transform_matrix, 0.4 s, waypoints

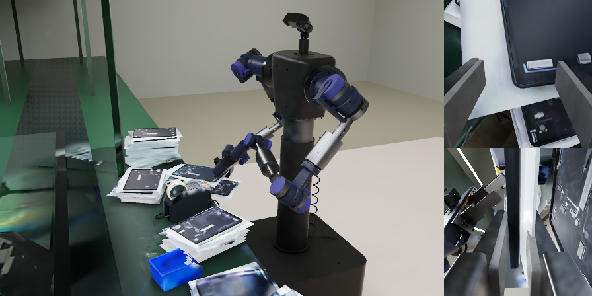R 252 -203 79, 56 83 -1, -1 0 -100, 9. L 337 -65 114, 30 -59 -75, -81 -57 12, 46. Camera 936 1677 930, -32 -88 -34, -94 34 0
right matrix: 0.831 -0.008 0.556 0.252 -0.557 -0.005 0.831 -0.203 -0.004 -1.000 -0.009 0.079; gripper: 0.009
left matrix: 0.500 -0.813 0.298 0.337 -0.577 -0.569 -0.585 -0.065 0.645 0.121 -0.754 0.114; gripper: 0.046

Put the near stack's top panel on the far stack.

right matrix: 0.634 -0.003 0.773 0.324 -0.773 -0.009 0.634 -0.192 0.005 -1.000 -0.008 0.128; gripper: 0.000
left matrix: 0.580 -0.776 0.247 0.336 -0.483 -0.573 -0.662 -0.066 0.656 0.265 -0.707 0.146
